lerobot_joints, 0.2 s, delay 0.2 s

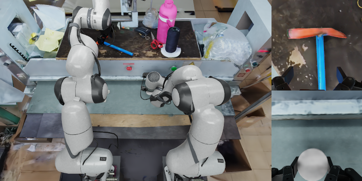R joints -1 24 13 -132 -50 169 58, 555 -81 94, 31 0 -95, 0 -100 -1, 59. L joints 1 34 -7 -60 9 101 -66, 757 223 413, 14 8 -99, 85 -52 8, 88. Camera -108 -1 1203, 51 2 -86, 1 -100 -2
{"right_j1.pos": -0.6, "right_j2.pos": 24.4, "right_j3.pos": 13.1, "right_j4.pos": -131.6, "right_j5.pos": -49.6, "right_j6.pos": 169.2, "right_j7.pos": 57.8, "right_grip.pos": 67, "left_j1.pos": 0.8, "left_j2.pos": 33.9, "left_j3.pos": -7.1, "left_j4.pos": -60.0, "left_j5.pos": 8.9, "left_j6.pos": 101.4, "left_j7.pos": -65.8, "left_grip.pos": 100}

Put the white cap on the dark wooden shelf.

{"right_j1.pos": -7.5, "right_j2.pos": 12.6, "right_j3.pos": 23.7, "right_j4.pos": -136.5, "right_j5.pos": -34.1, "right_j6.pos": 162.7, "right_j7.pos": 45.4, "right_grip.pos": 23, "left_j1.pos": 5.0, "left_j2.pos": 17.4, "left_j3.pos": -8.7, "left_j4.pos": -85.2, "left_j5.pos": 7.1, "left_j6.pos": 111.0, "left_j7.pos": -54.4, "left_grip.pos": 100}
